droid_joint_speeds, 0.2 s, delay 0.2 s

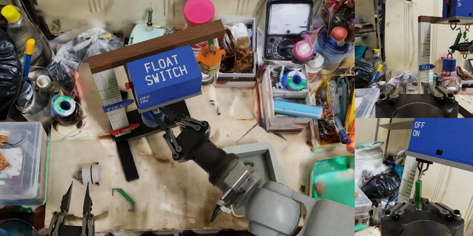R joints -31 36 -45 110 32 9 20, 471 1 289, 72 68 -11, 69 -69 22, 11. L joints 63 -35 47 -116 -17 -25 -69, 337 152 226, 98 -10 -14, -10 -99 0, 30. Camera 121 -30 1148, 36 -2 -93, -4 -100 0

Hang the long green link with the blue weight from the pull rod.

[0.00, 0.00, 0.00, 0.00, 0.00, 0.00, 0.00, 1.00, 0.00, 0.00, 0.00, 0.00, 0.00, 0.00, 0.00, 0.69]
